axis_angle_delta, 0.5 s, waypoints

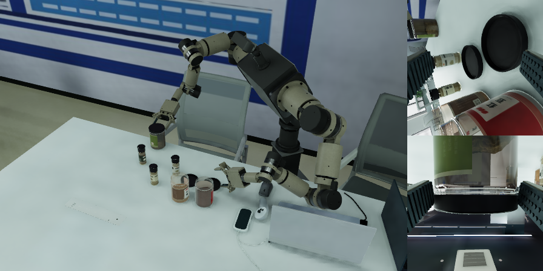R 531 -228 106, 65 68 -34, -72 69 0, 72. L 373 239 82, 30 -79 -53, -20 49 -85, 76. Camera 927 1531 1276, -29 -77 -56, -94 35 0

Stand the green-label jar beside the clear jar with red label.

right position: 0.1 0.0 0.8; gripper: 3.1
left position: 0.0 0.0 0.0
